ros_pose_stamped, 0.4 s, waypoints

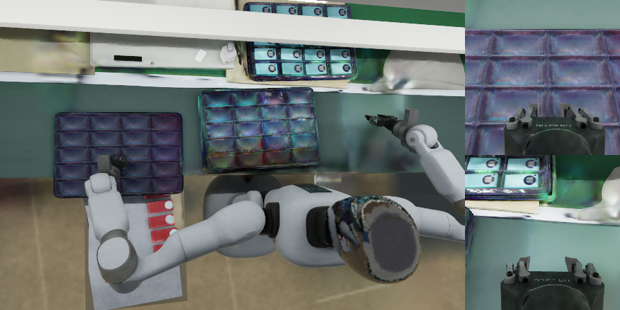R 403 -459 157, 47 4 -88, 6 -100 -1, 61. L 236 676 36, 47 1 -88, 2 -100 1, 37. Camera 124 387 1376, 8 -16 -98, -1 -99 15
right_pose: {position: {x: 0.4032, y: -0.4591, z: 0.1575}, orientation: {x: -0.969, y: -0.031, z: -0.245, w: 0.010}}
right_gripper: {position: 0.0608}
left_pose: {position: {x: 0.2355, y: 0.6760, z: 0.0358}, orientation: {x: 0.971, y: 0.011, z: 0.240, w: 0.000}}
left_gripper: {position: 0.0367}

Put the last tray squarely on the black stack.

right_pose: {position: {x: 0.4030, y: -0.4592, z: 0.1573}, orientation: {x: -0.969, y: -0.030, z: -0.244, w: 0.011}}
right_gripper: {position: 0.0616}
left_pose: {position: {x: 0.2354, y: 0.6764, z: 0.0156}, orientation: {x: 0.971, y: 0.008, z: 0.240, w: -0.003}}
left_gripper: {position: 0.0354}
